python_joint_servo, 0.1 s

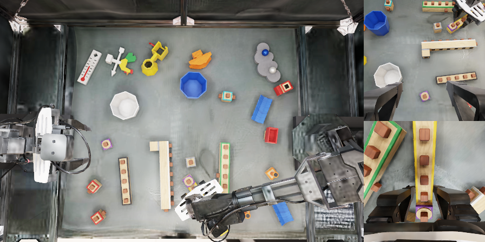R joints 21 29 1 0 60 -104, -161 -43 25, 0 -2 -100, -58 82 -2, 31. L joints -5 -47 38 4 64 -6, -7 235 270, 0 -56 -83, -100 1 -1, 61. Camera -8 10 864, 10 -1 -100, 1 -100 1
right.servo_j([0.366, 0.500, 0.010, -0.006, 1.055, -1.818])
right.gripper.move(0.031)
left.servo_j([-0.089, -0.823, 0.665, 0.068, 1.120, -0.105])
left.gripper.move(0.061)

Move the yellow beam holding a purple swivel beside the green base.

right.servo_j([0.366, 0.493, -0.002, -0.005, 1.057, -1.825])
right.gripper.move(0.017)
